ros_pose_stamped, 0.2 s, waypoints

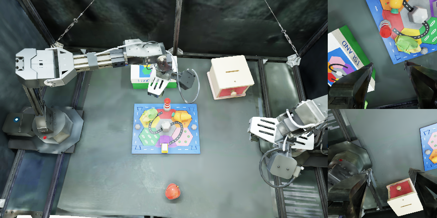R -80 -267 281, 0 0 -100, 25 97 0, 59. L 137 50 169, 0 -1 -100, -96 29 -1, 50. Camera -271 19 890, 41 1 -91, 5 -100 1
right_pose: {position: {x: -0.0805, y: -0.2666, z: 0.2810}, orientation: {x: -0.127, y: -0.992, z: 0.000, w: 0.001}}
right_gripper: {position: 0.0593}
left_pose: {position: {x: 0.1370, y: 0.0505, z: 0.1687}, orientation: {x: 0.597, y: -0.802, z: 0.005, w: 0.001}}
left_gripper: {position: 0.0500}

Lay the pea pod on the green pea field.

right_pose: {position: {x: -0.0813, y: -0.2665, z: 0.2813}, orientation: {x: -0.125, y: -0.992, z: -0.001, w: 0.001}}
right_gripper: {position: 0.0600}
left_pose: {position: {x: 0.1637, y: 0.0839, z: 0.1685}, orientation: {x: 0.615, y: -0.789, z: 0.001, w: 0.000}}
left_gripper: {position: 0.0510}
